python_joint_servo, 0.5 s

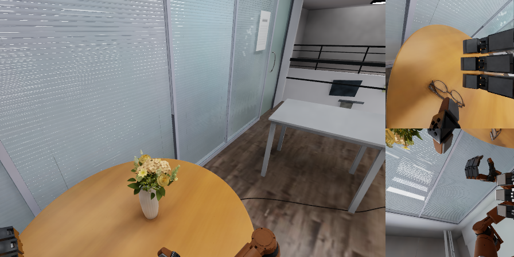R joints 113 -113 -84 -64 49 120 128, 319 109 236, 68 53 50, 73 -41 -55, 114, tips -129 -30 147, -226 -162 111, -203 -194 109, -176 -221 95. L joints -73 -61 -150 70 -129 -120 -64, 345 561 135, 34 13 -93, 93 -18 31, 41, tips -134 60 128, -137 109 127, -111 134 127, -87 159 115. Torso joints 576. Base. Head 0 28. Camera 76 0 754, 89 1 -46, 0 -100 -2
right.servo_j([1.967, -1.975, -1.458, -1.115, 0.860, 2.093, 2.231])
right.gripper.move(0.114)
right.move_thumb(-0.129, -0.030, 0.147)
right.move_index(-0.226, -0.162, 0.111)
right.move_middle(-0.203, -0.194, 0.109)
right.move_ring(-0.176, -0.221, 0.095)
left.servo_j([-1.275, -1.059, -2.616, 1.219, -2.254, -2.092, -1.109])
left.gripper.move(0.041)
left.move_thumb(-0.134, 0.060, 0.128)
left.move_index(-0.137, 0.109, 0.127)
left.move_middle(-0.111, 0.134, 0.127)
left.move_ring(-0.087, 0.159, 0.115)
torso.move(0.576)
base.move(0.000, 0.000, 0.000)
head.move(0.000, 0.492)

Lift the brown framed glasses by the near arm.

right.move_index(-0.226, -0.162, 0.112)
left.move_middle(-0.110, 0.133, 0.127)
base.move(0.014, 0.004, -0.018)
